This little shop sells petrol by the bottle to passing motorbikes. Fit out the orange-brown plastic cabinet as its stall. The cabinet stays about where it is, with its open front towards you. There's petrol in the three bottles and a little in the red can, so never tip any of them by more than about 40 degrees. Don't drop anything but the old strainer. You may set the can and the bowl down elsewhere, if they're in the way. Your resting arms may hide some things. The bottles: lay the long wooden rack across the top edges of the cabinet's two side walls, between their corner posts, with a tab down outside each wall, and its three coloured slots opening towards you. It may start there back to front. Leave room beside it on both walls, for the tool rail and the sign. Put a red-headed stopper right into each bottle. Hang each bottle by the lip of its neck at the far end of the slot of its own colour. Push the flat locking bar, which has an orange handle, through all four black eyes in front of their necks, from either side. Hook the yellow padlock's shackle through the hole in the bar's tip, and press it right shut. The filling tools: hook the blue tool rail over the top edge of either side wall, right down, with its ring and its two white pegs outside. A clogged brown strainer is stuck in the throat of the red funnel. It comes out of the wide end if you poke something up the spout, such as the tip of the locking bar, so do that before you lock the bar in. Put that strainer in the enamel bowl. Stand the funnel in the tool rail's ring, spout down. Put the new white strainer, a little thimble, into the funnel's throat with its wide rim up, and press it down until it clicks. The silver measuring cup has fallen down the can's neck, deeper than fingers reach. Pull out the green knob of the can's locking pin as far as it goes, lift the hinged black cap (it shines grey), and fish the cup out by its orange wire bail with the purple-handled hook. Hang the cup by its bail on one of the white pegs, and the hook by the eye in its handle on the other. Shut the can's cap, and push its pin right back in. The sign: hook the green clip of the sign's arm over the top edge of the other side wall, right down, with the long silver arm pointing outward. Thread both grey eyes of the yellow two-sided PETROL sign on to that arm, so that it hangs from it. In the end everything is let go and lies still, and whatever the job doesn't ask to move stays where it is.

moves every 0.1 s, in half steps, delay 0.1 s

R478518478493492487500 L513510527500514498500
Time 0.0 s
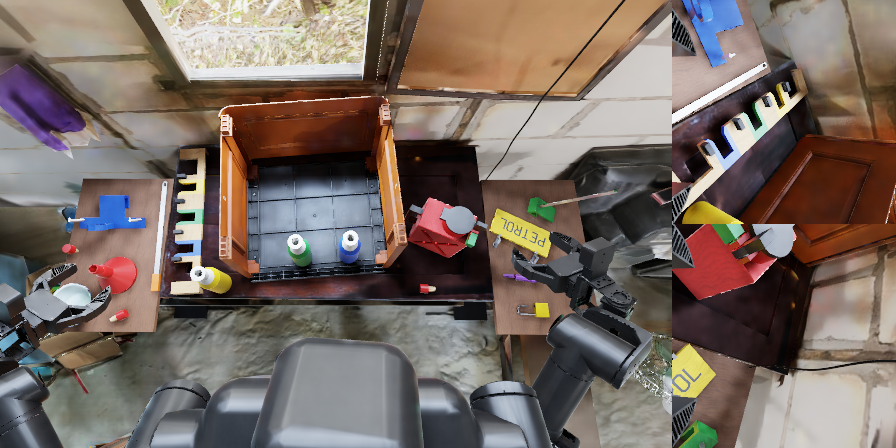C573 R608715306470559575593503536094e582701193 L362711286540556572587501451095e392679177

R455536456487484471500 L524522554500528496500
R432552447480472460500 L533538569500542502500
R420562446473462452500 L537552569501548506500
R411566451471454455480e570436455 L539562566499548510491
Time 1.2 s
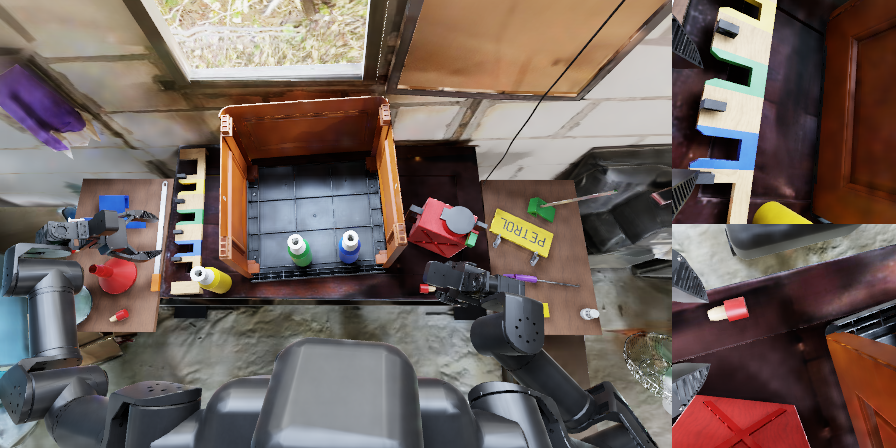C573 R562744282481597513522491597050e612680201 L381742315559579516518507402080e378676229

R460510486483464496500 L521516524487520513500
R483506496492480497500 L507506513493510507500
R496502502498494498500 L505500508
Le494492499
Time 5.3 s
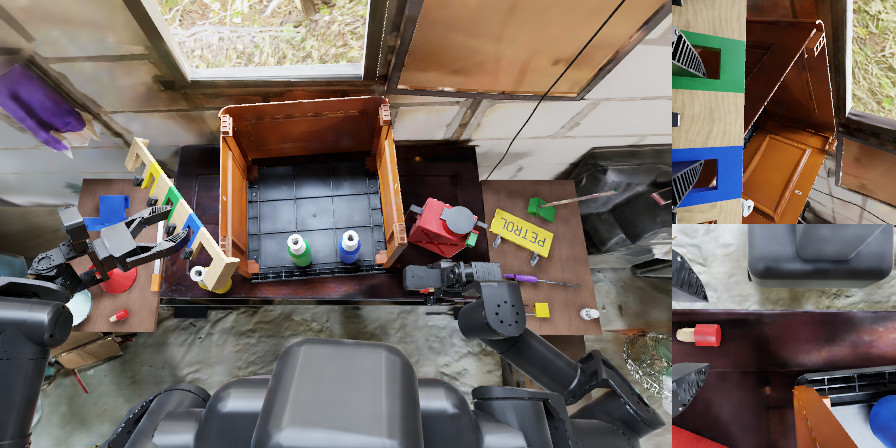C573 R555746280483598500501501600050e614680213 L419687310575538554564475427066e371659193

L596434512481486512490
L588444513483486512490
L582452514485488512490
L580460512483486512490
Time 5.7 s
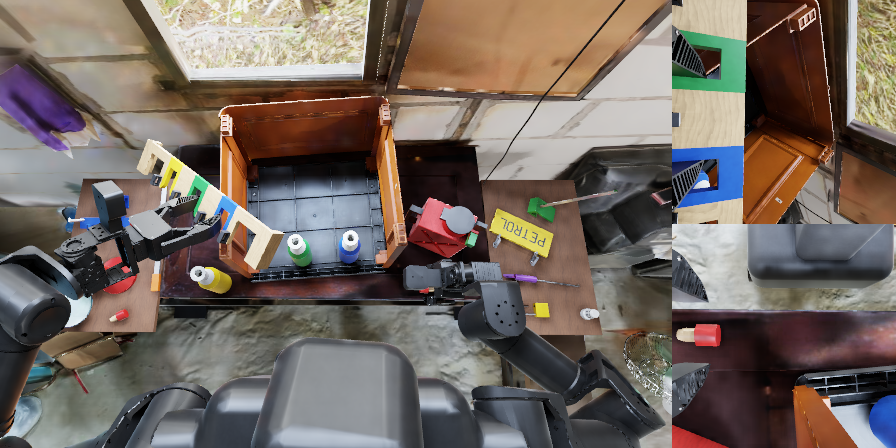C573 R555746280483598500501501600050e614680213 L437676313565551556574469441066e367651204

L582464514483484514490
L588468515484482516490
L596474514482480516490
L606484513480476520490
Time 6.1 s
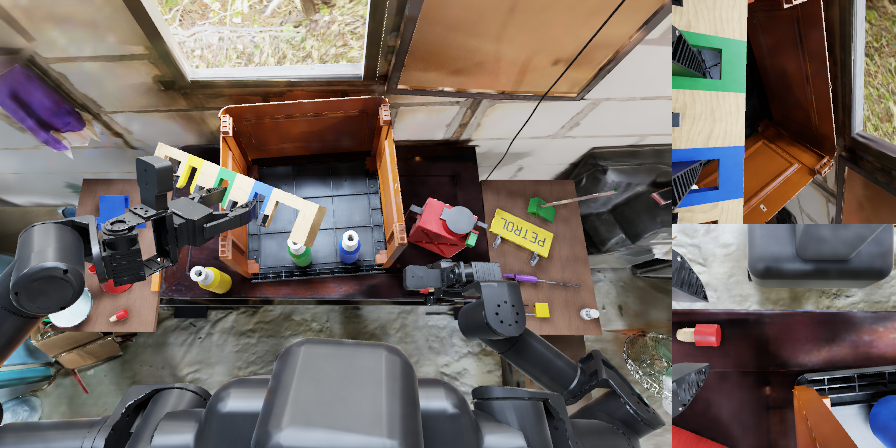C573 R555746280483598500501501600050e614680213 L454669316552564556585470457066e366634225

L612494511478472524490
L615510506481472526490
L611518509485470526490
L605538505489466527490
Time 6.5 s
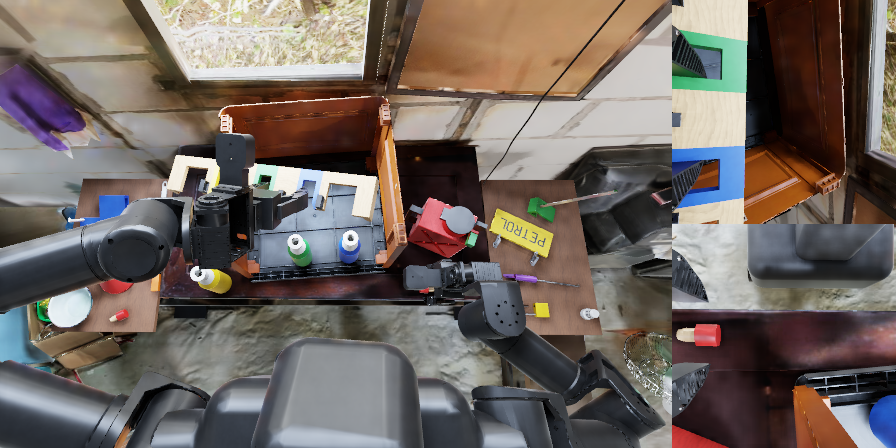C573 R555746280483598500501501600050e614680213 L476669319527579554596480481066e381611254

L599550506491464529490
L572556497494472523490e643500598
L544550500500478516490e601526566
L520532498497488506490
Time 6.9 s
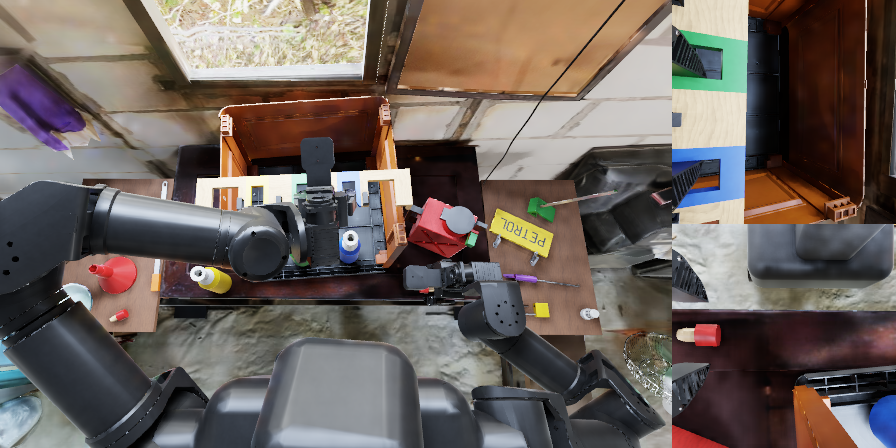C573 R555746280483598500501501600050e614680213 L492679319499584554600498505066e410601276

L510510501
L500496504
hold
hold
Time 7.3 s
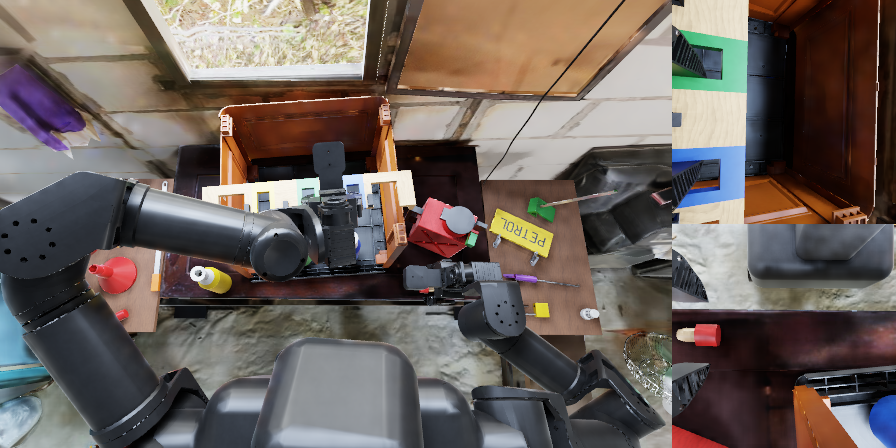C573 R555746280483598500501501600050e613680213 L494681319496585552600500508066e416604279

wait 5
R496522502 L502514498498500500490
R492546505500502500500 L502526496494502501490
R490558501 L502536496
R490558499 L498536500
R492542499 L494534499
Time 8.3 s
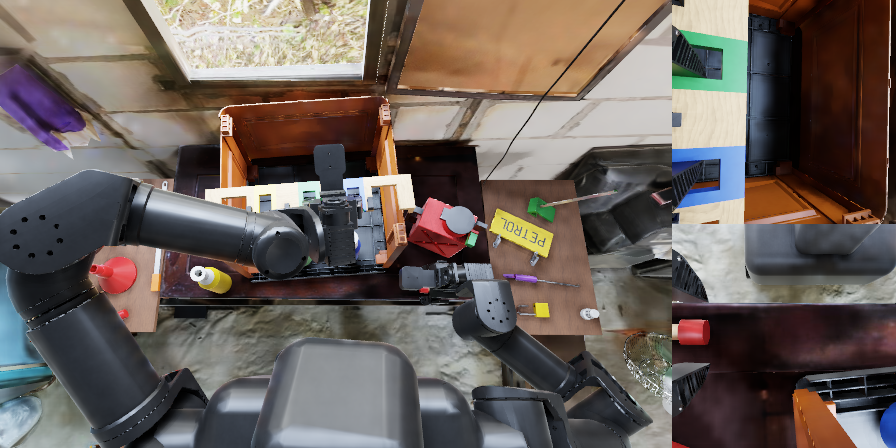C573 R554754281483598500501500600050e611683212 L494686319496586550600500507066e416606280

R494526499 L490534497e493524507
R496510502502500500460 L492528497e495522507
R498502500500500500460 L496524496
R498500500500500500460 L498512498498500500514
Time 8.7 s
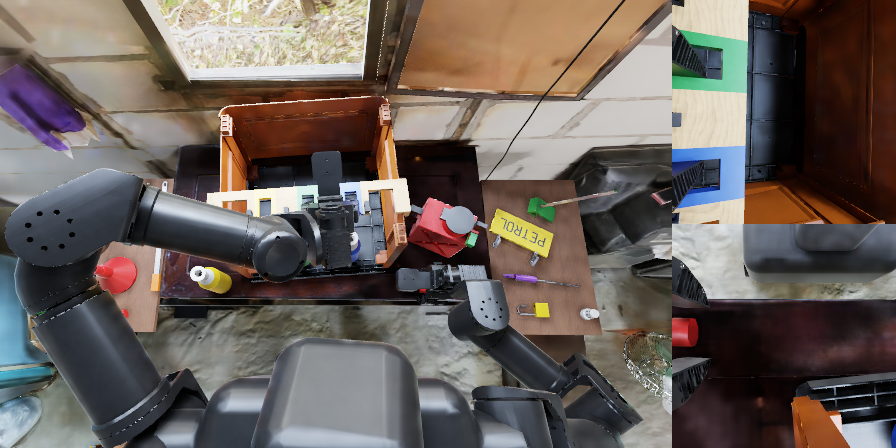C573 R553759280483599500501500600032e609685212 L493691319496586551600500507066e415609282

R498500500500500500477 L498506498498500500513
R498500500500500500478 L498504498500500500512
R498500500500502500478 L500504500500500500506
R498482500500502500478 L500480484
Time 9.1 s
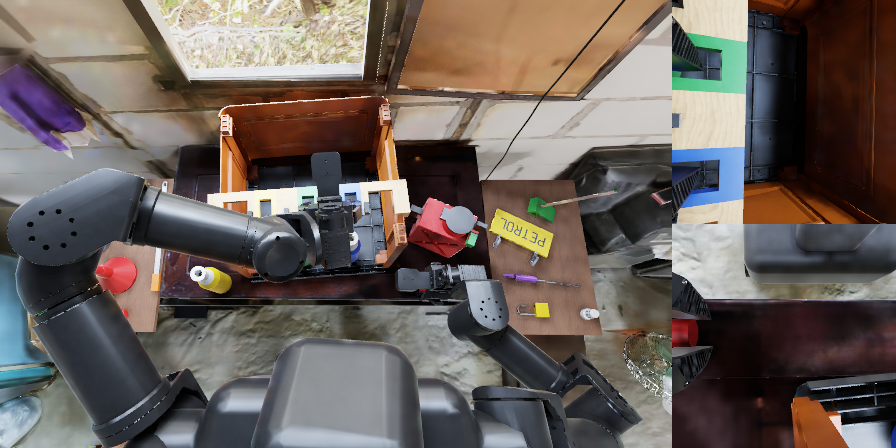C573 R553759281483599500502500600022e609685212 L493692319496586550600500507078e415609282

R496464498 L501456472
R498454504 L507440467
R500454504 L507440467
R476448504513504509490 L474454479503490490500
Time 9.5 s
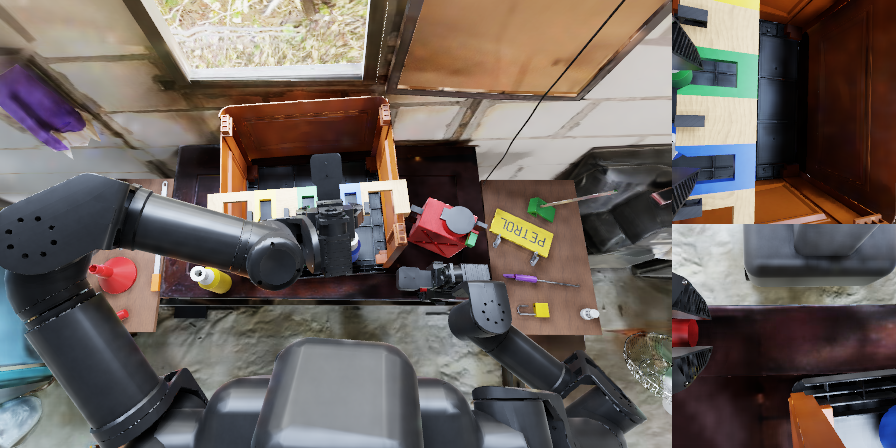C573 R553753280483599499502501600022e610685212 L493684313496587550600501507078e412606279

R450444505524508516490 L443468494504478478500
R415450495531510525490e484512445 L403484500504472478500
R393458491537510532490e468520427 L382490502504472481500
R390458481538506534490 L370500505503474486500
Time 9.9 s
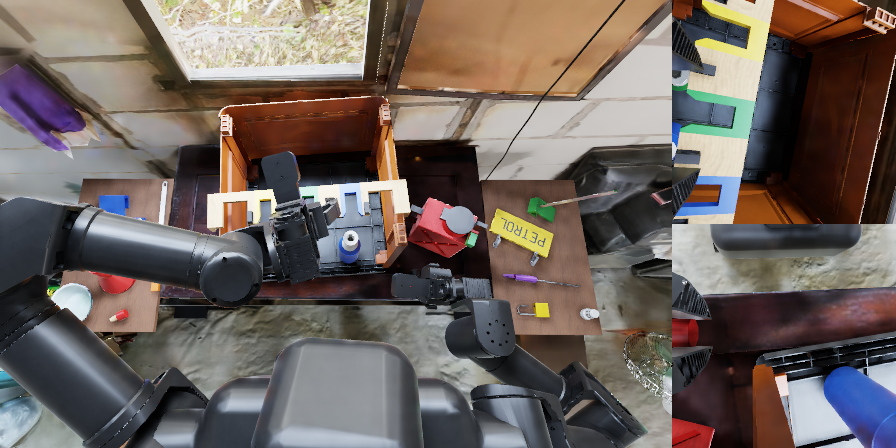C573 R541743282472594520509482598022e609685205 L479677313499585552597487523078e397608270

R397456480536506535490 L368506507501474488500
R408450485536506537490 L368514505501476492492
R416448484534506537490 L368518505501476494492
R429440491534508539490e466474407 L368524503498478496490
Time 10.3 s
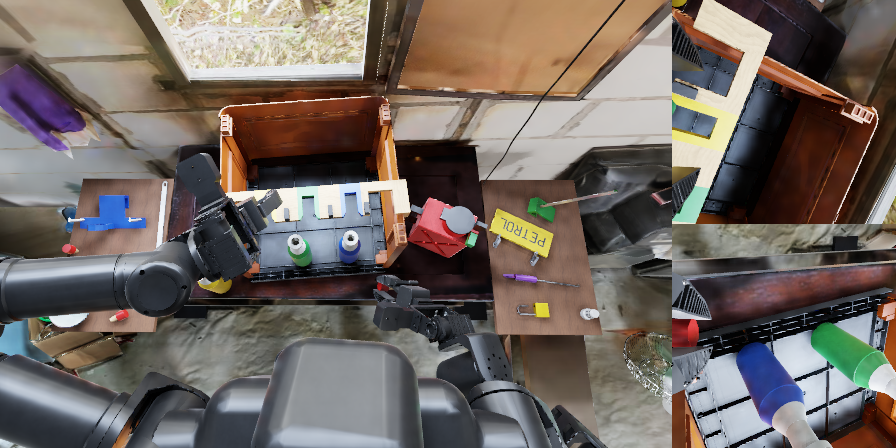C573 R520732280451574546521459589022e602685187 L452678315497584553590479539075e376618250

R433434497533510543490e466474419 L366526506498478496493
R450432507531512545490 L364528508500476498492
R457430516529512549490 L364532506498476500495
R469428531523516552490 L365538502496478500493
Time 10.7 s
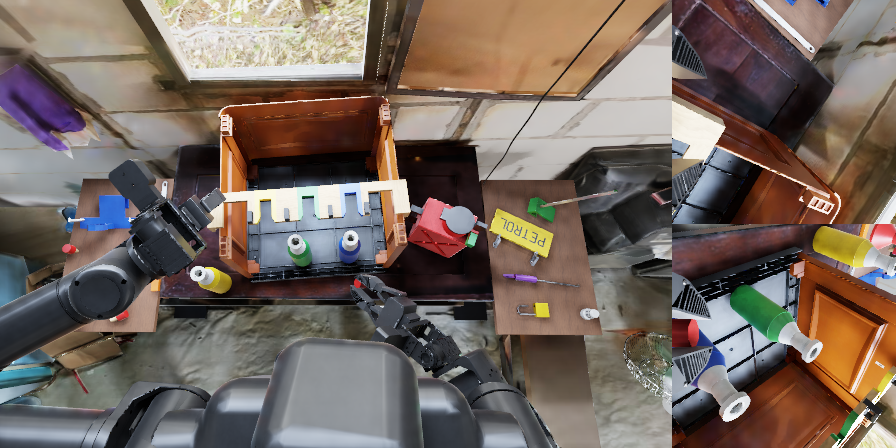C573 R506717281436541565542448574022e596682173 L424683316489585552582478552065e366633229

R478426542520518554490 L365540502496480500495
R488426560516520559490 L365544498496480502493
R493434567510520561490 L365544498496480504495
R502448578502520562490 L367550496496480504493
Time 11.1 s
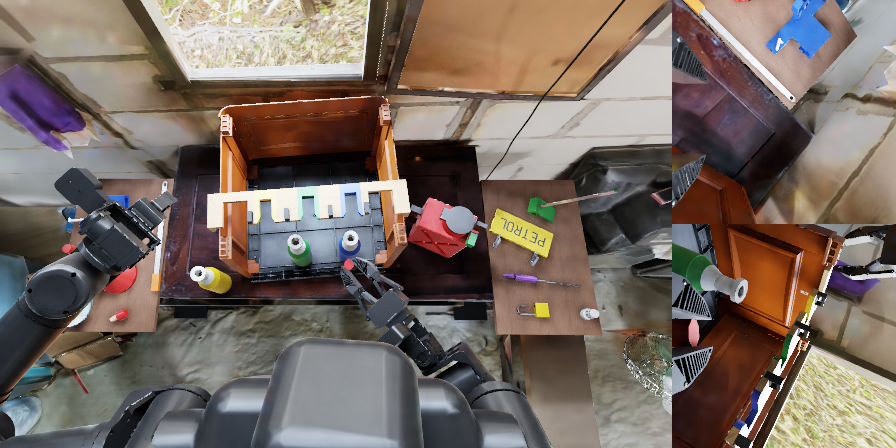C573 R502701291436504577570463561022e587688172 L397691316481586548575481564059e365645214

R507462586494520563490 L367552494496482504494
R509492565493518547490 L370556487494482505494
R504514542494512535490 L370558485492482505500
R502518518494506517490e500512522 L373562481492484505500
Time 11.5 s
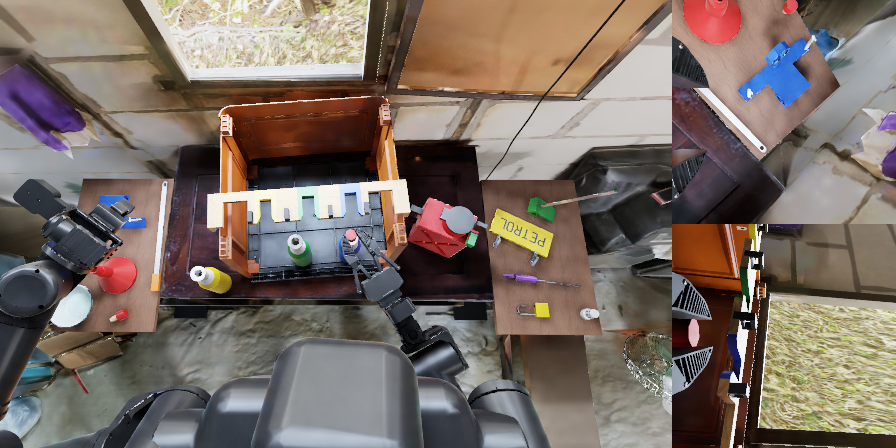C573 R503695305449483584586495551022e574697178 L370701315472586543567485573052e366649206

R501506506e524504520 L371564479493484507500
L375570475493484507500
L381576472490486505500
L384580470490488505500
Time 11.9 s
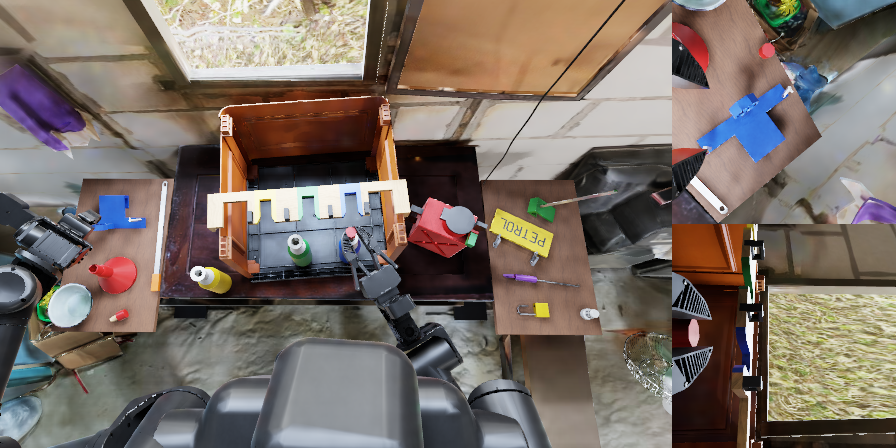C573 R503697306451483586587500549022e575699181 L344713311464586536559491580051e366648206

Re520500514 L386582469491488507500
Re522500516 L392592469490488505500
L397598472490488505500
L424584482492492505500
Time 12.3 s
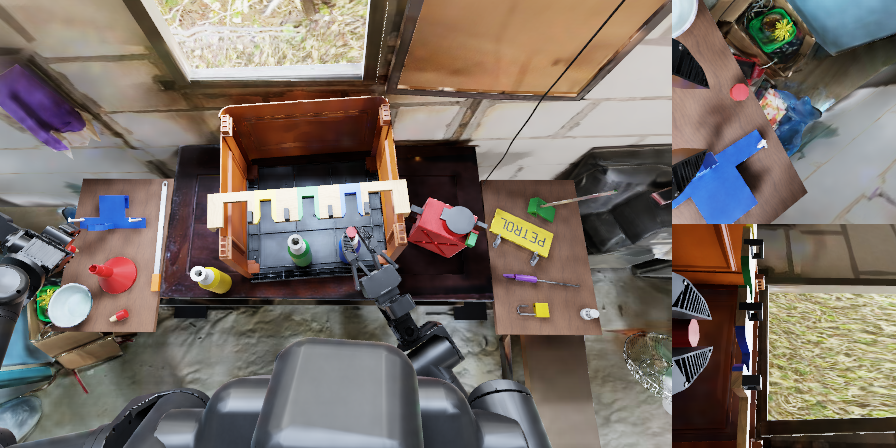C573 R503697306451483586587500549022e577699182 L322730307459586530553496585051e365646212

L449566489492496503500
L475538494
L489514493
L499506494
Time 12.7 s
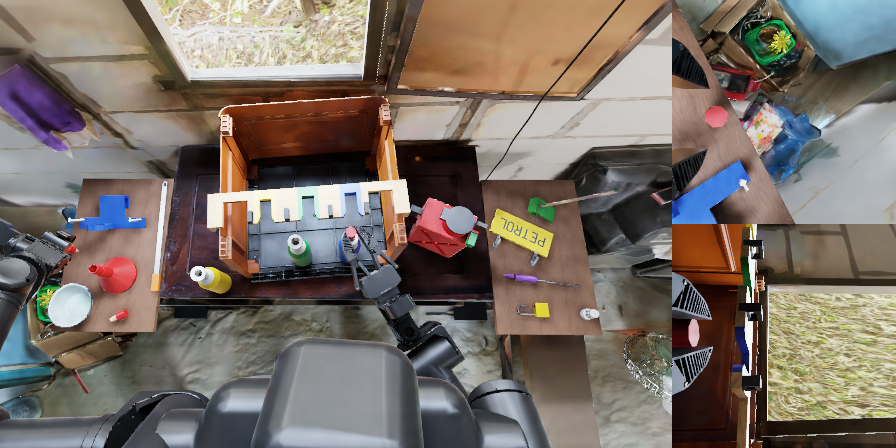C573 R503697306451483586587500549022e578699183 L313740306457587525550500587051e365642222

hold
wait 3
R502508502502500502490
R502516502
R500524502
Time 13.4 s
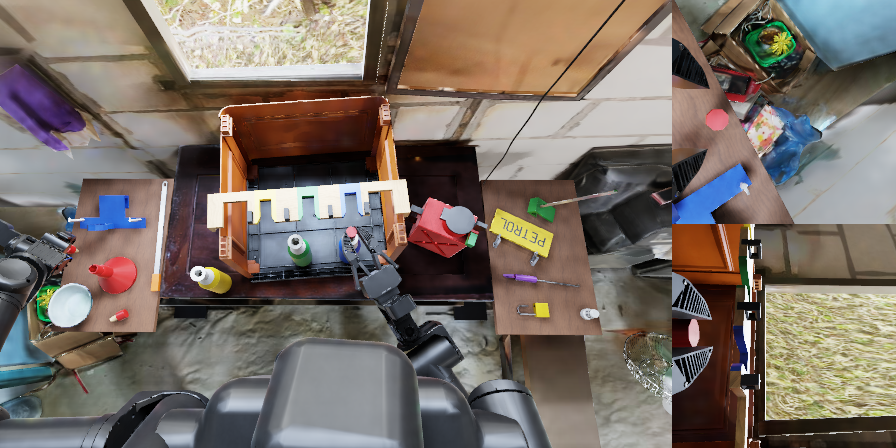C573 R504697306452481586587500549022e577699183 L313740305457587525550500587051e365642222

R498520500
R498520500
R500520500e505504512
R500520500e507504513
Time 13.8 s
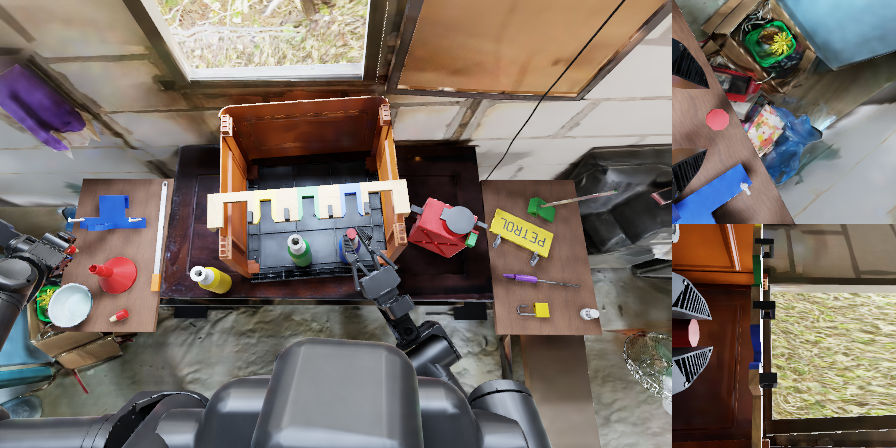C573 R504701306452481586587500549022e577699184 L313740305457587525550500587051e365642222

R498518500
R498516500
R500508500
R500508500
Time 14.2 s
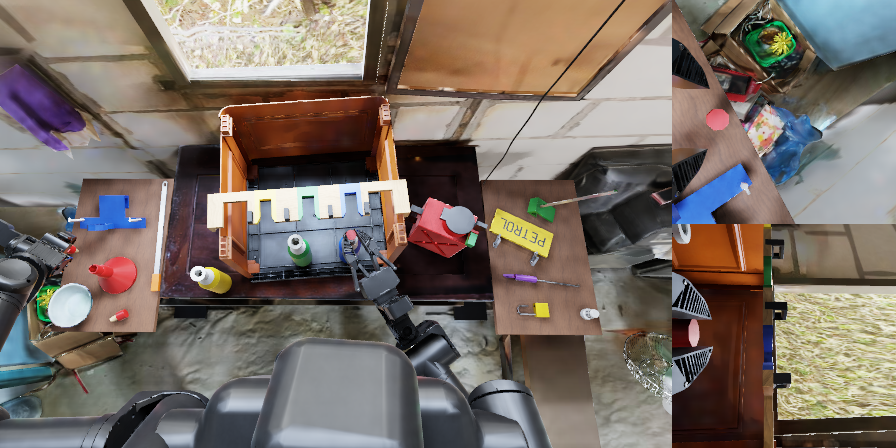C573 R504704306451482585587500549022e578700185 L313740305457587525550500587051e365642222

R500510500
R500512500
R498510500
R498506500e505502510
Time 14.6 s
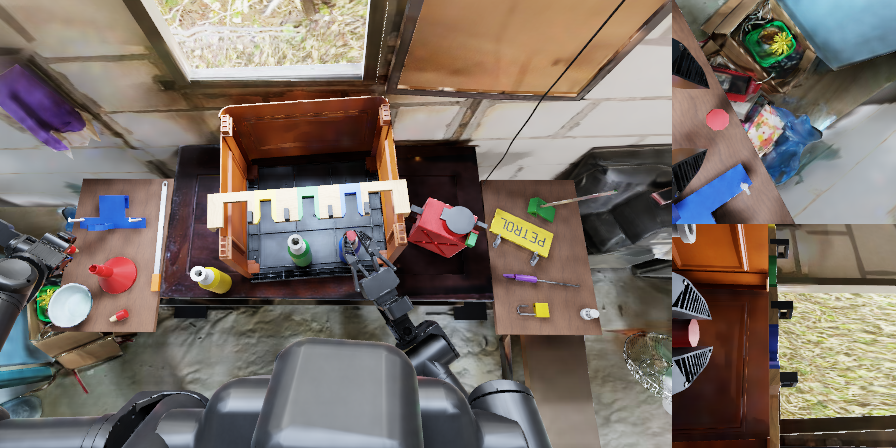C573 R504705306452481586587500549022e578700186 L313740305457587525550500587051e365642222

R498504500e507502509
R500504500
R500504500
R500504500
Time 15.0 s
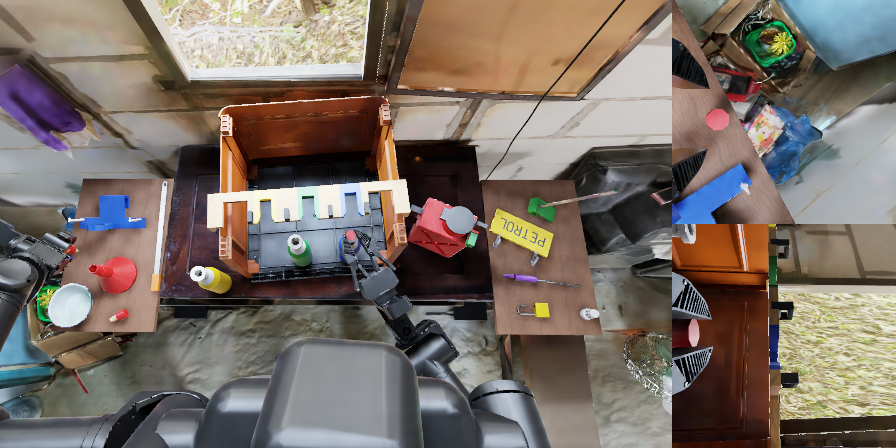C573 R504705306452481585587500549022e579700187 L313740305457587525550500587051e365642223

R500504500
R500504500
R500504500
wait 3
R500504500500500500514 L493520507
R500502500500500500513 L483540514
R500502500500500500511 L475550509
R500494500502500502505 L470552503
R510498479 L476538498
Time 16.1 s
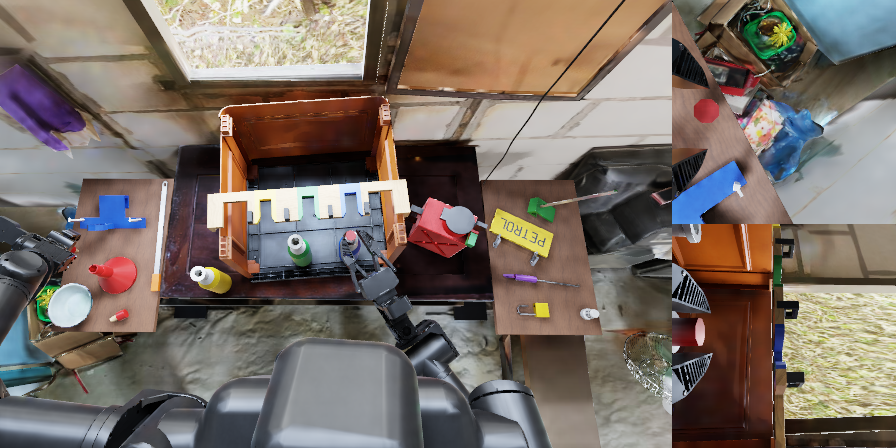C573 R504707306452482586587500549033e579700186 L311748309458587526550498586051e366641232

R522502460 L481524496
R521502466509498509500 L490510497498498502460
R510492483518498518500 L496502498500498500460
R505492489523496528500 L498500498500500500460
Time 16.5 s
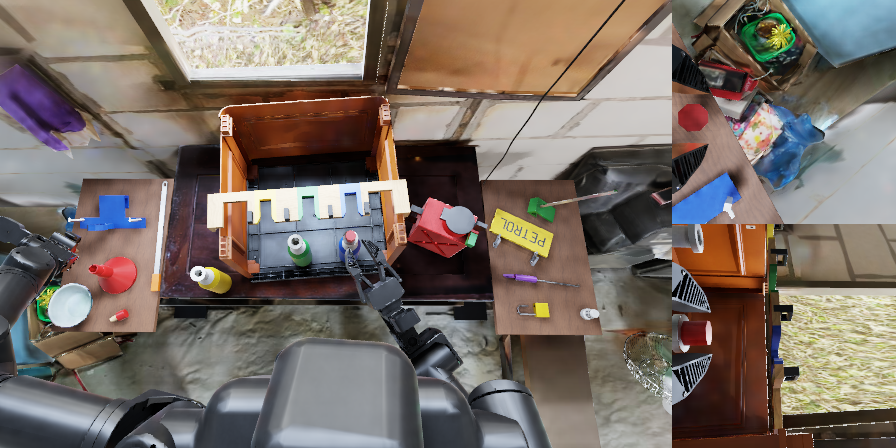C573 R507707301452475584587502550034e579699185 L308752309457587525550500586033e368642239

R503488488528492535500 L498500500500500500477
R501494488524486540500 L498500500500500500479
R497500486520482540500 L498500498500498500479
R486518483503474532522 L500482498500498500479
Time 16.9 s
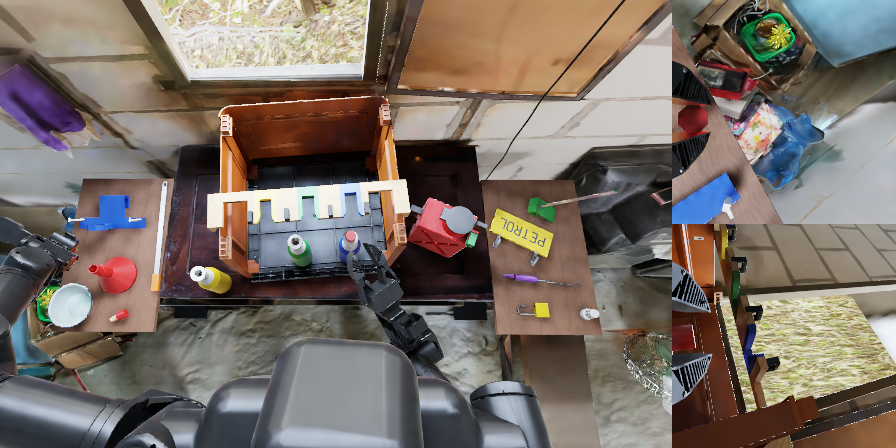C573 R509705298457449574580516558034e572705196 L308752309457587525550500586022e368641239

R476536482486466524522 L500464498
R476548482466470501533 L501454506
R476554484454476483522 L503452512
R489546487453488473525 L531454509508504495490
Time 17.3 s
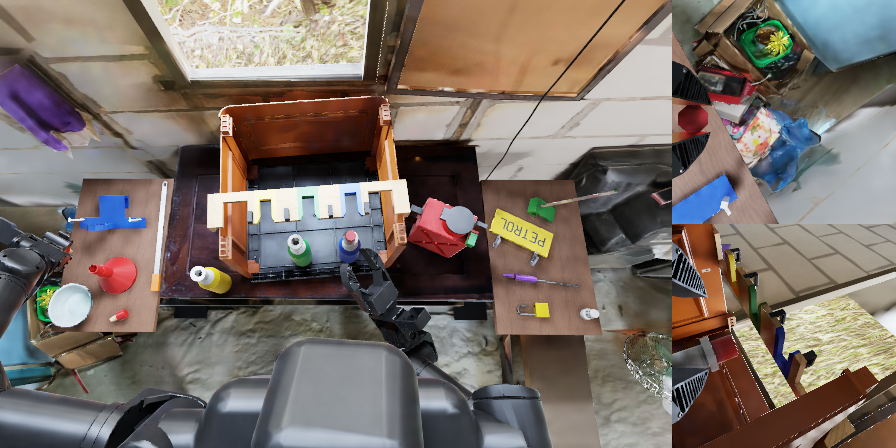C573 R505715296447458574566533567063e578704202 L308746308456587524550501587022e367641232

R491538491456496466516 L561456506513506491490
R496528496464504461510 L595454502515512488490
R500522502468510461500 L613444507515518490490
R501516506474516460500 L621438504513524493490
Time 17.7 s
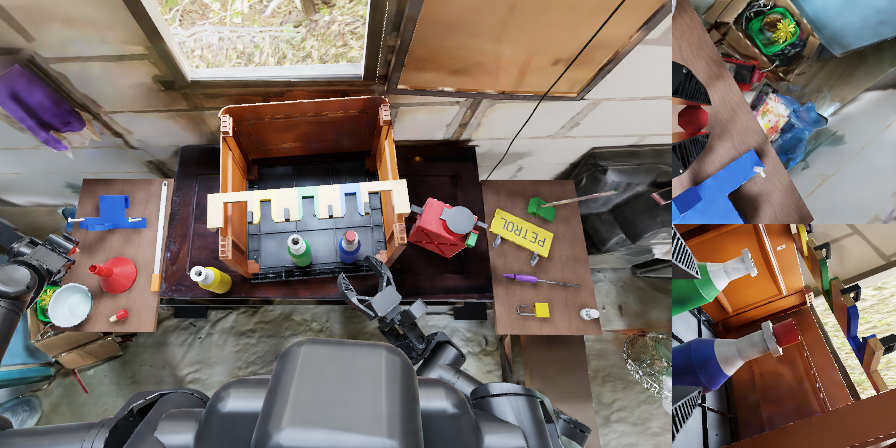C573 R504727295441499581576534555083e596695198 L321739306462587531555495583022e365645215

R503514508480520458500 L619436500510528495490
R504510518486524457500 L618436492506532499490
R503508528492528457500 L615440484504538504490
R494500537499524468500e444540504 L615440480505542506490
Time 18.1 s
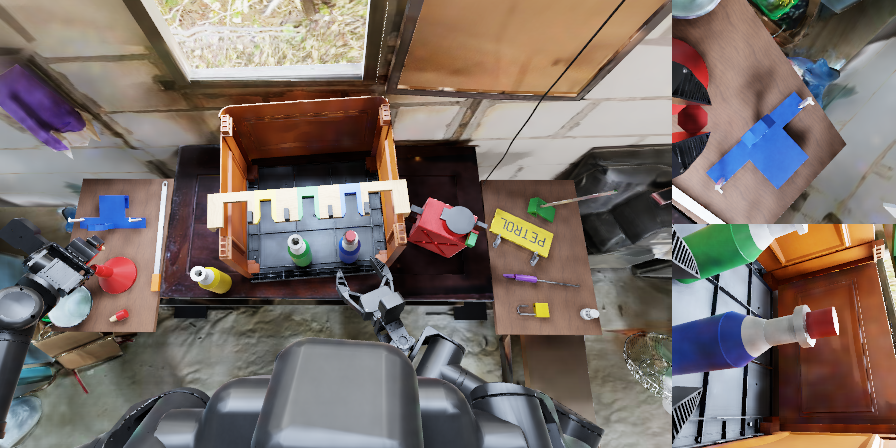C573 R506734297461530587592512537083e599693199 L345727304472586542571489569022e368651198

R488498539502516480500e441540508 L610440477503544508490
R495496527501510492500 L610440475501548508490
R499492512 L610442473499550510490
R500494504 L607444469499548510490
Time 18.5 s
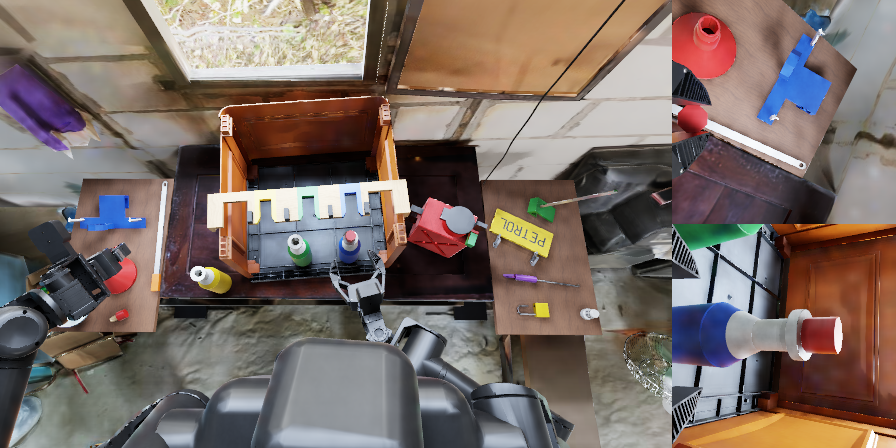C573 R505735302474535590596500527083e590699200 L368716299483585550591493542022e371651189

R500494504 L609446469499548510490e506500483
R500494504 L613450468499546510490e503498494
R500492504 L618452470499546508490
R500492504 L619460468496542504490
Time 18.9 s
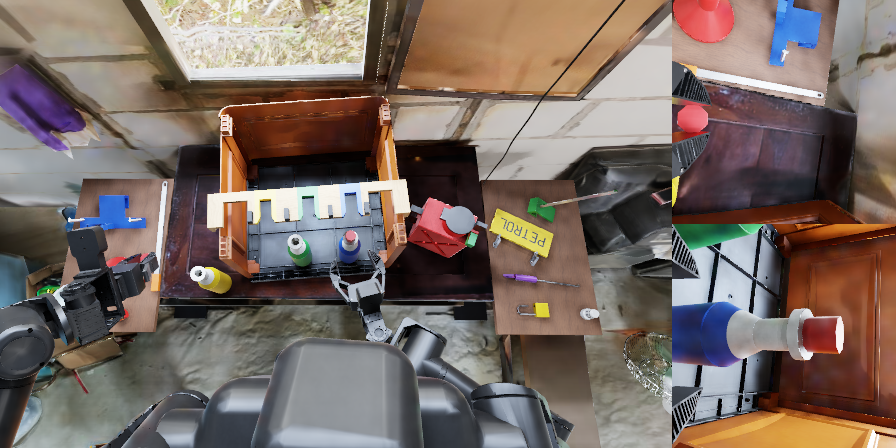C573 R505735303475535590596500527083e590699200 L392706292496585552600500509022e372650186

R498492502 L621468467496538504490
R498492502 L594492476498530502490
R498494502 L567510483498522498490
R498494502 L531510493498508498490
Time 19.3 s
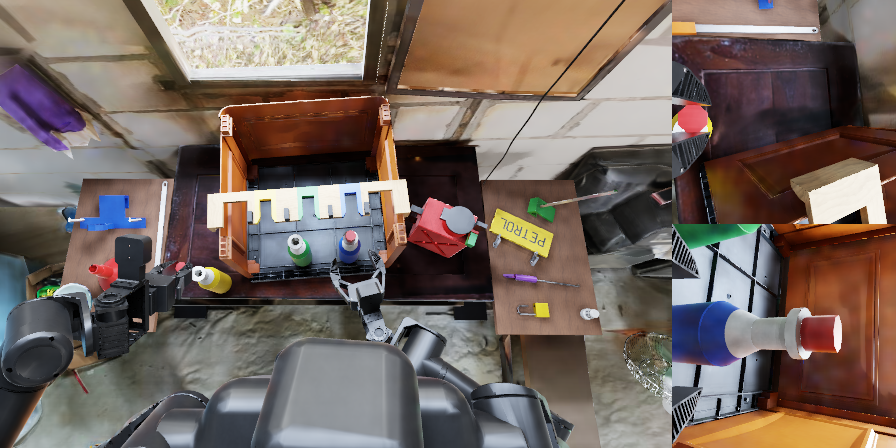C573 R505735303475535590596500527083e590699200 L413702286507586550599501485022e370648189

R500494502 L510502499
R500494502
R500494502
R500494502
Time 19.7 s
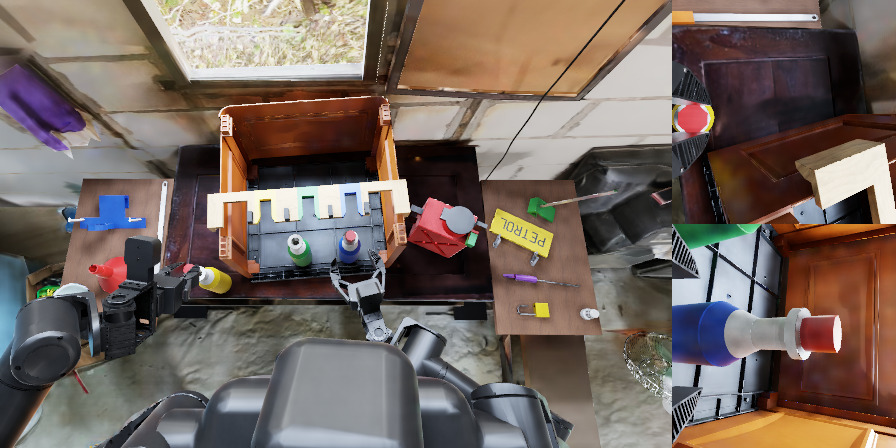C573 R505735303475535590596500527083e590699200 L416703286508586550599501483022e369648190

R500494502
hold
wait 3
L500506498
L502514498
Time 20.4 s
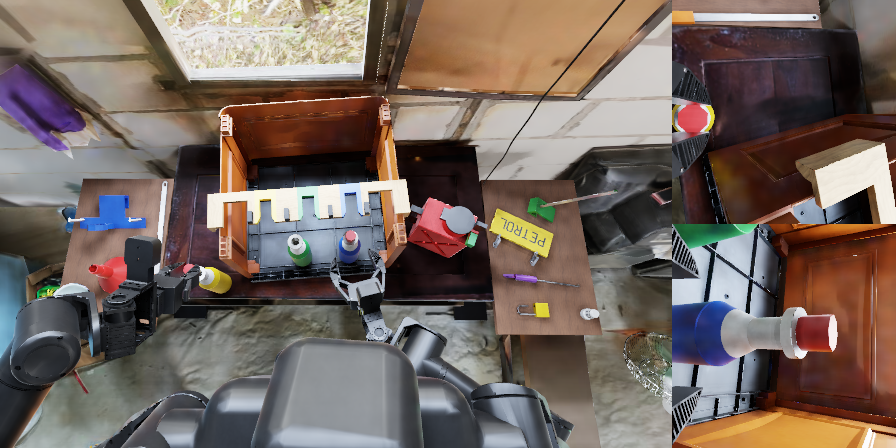C573 R505734303475534590596500527083e590699200 L416703286508586550599501483022e369648190

L502516500
L502516500
L500516500
L500516500
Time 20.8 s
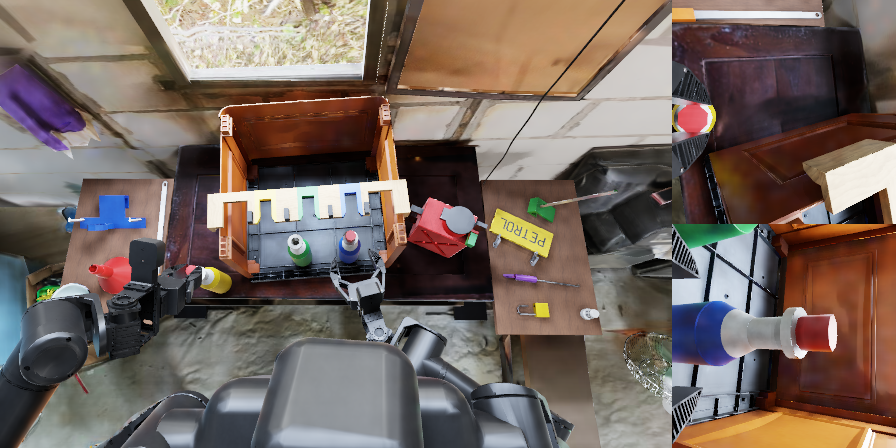C573 R505734303475534590596500527083e590699200 L416706285508587550598501483022e370649190

L500514500
L500512500
L500510502
L500508502
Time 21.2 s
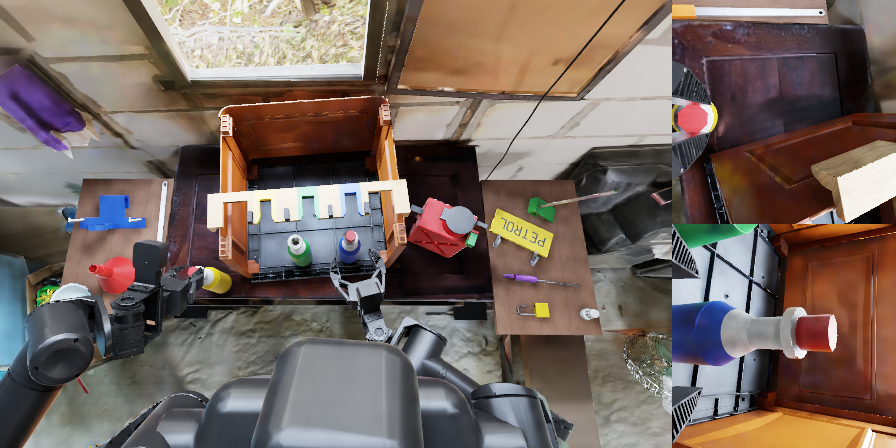C573 R505734303475534590596500527083e590699200 L416709285508587549598501483022e370649189

L500508502
L500510502
L500506500
hold
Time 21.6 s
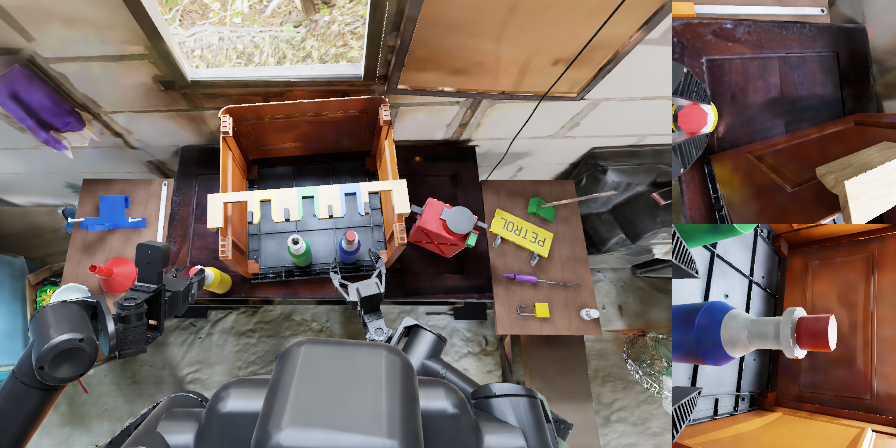C573 R505734303475534590596500527083e590699200 L416711285508586550599501483022e370650189

hold
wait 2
R497504512 L500500500500500500514
R495506527500500498500 L500500500500500500514
R491510533 L500500500500500500512
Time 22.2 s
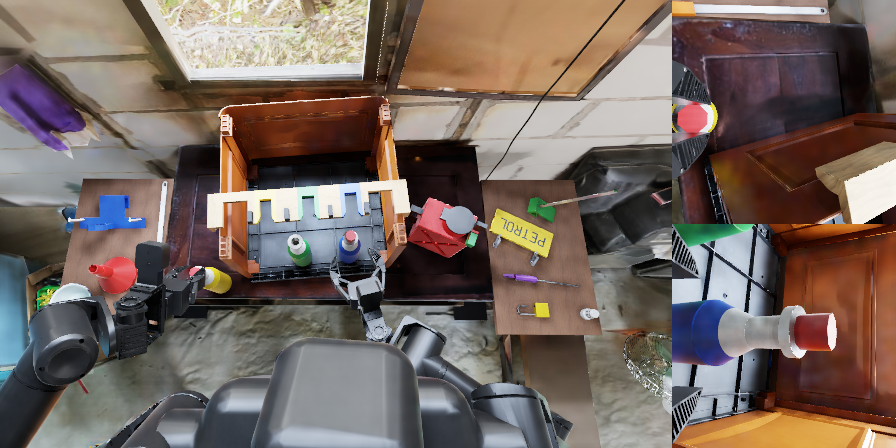C573 R505735305475534590596500527083e589700201 L416711285508586550599501483026e370650189

R489512533 L500500502500500500505
R492512525 L497482492
R494510519 L496464482
R497506508500500500460 L492454481
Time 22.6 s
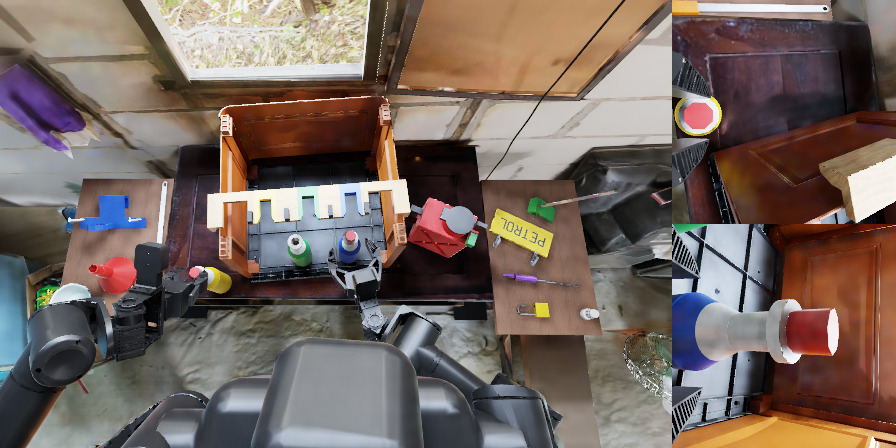C573 R503736310475534591596500527083e586702204 L416709284509587549598500483034e371650188

R498504502500500500460 L492454481
R498502498500500500460 L475474491504502500500
R498502498500498498460 L458492500508508497500
R498502498500500498460 L444506508508508495500
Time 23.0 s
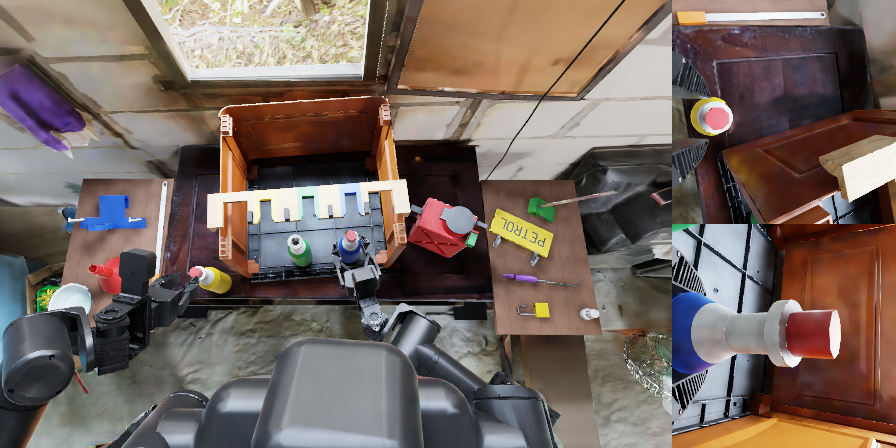C573 R503737311475534591596500527055e586702205 L413704280511586549598499480034e373652183

R498502498500500500460 L443512512506508495500
R498486498500500500460 L453518513504508496500
R498468498 L459516512504508496500e512502481
R498452500 L463520510502512496500e503462470
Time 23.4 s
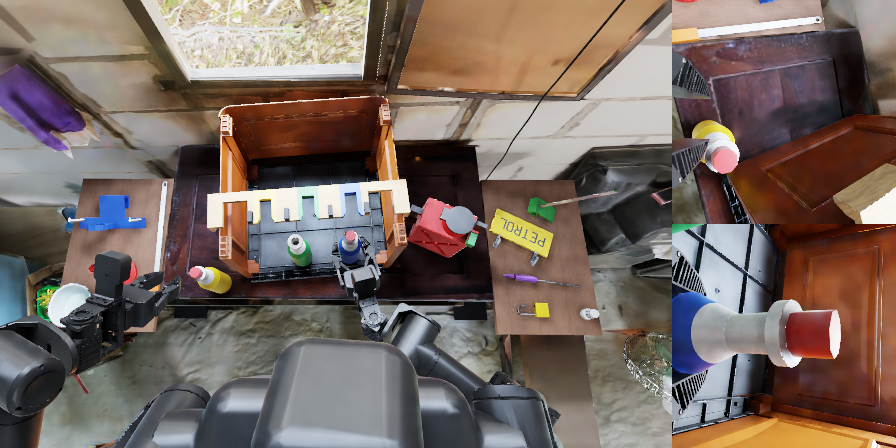C573 R503736311475535590596499527055e586702205 L403707282517584551596497473034e378661179

R500446504 L458530498498514498500
R497438492504494502490e511492491 L445544498494520497505
R496430482506486501490e525486487 L435556497489526495505
R498418480504490502490 L426572487484534498509
